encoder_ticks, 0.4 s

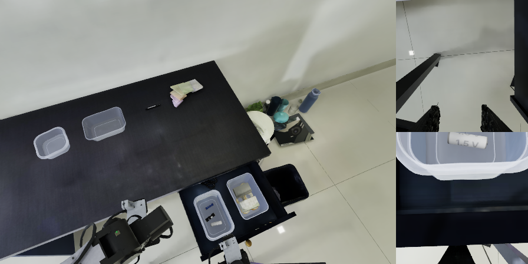R joints 92 99 22 -3 27 71, 72 -100 -72, 45 15 -88, 32 -95 0, 0. L joints -54 68 50 -67 -11 -69, 138 173 100, 19 5 -98, 25 -97 0, 35. Camera 77 14 832, 49 -2 -87, -3 -100 1
3095,3174,2295,2009,2350,2851,0,1436,2827,2614,1284,1927,1267,35

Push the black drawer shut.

3021,3199,2292,2156,2404,2734,0,1436,2827,2614,1284,1927,1267,36
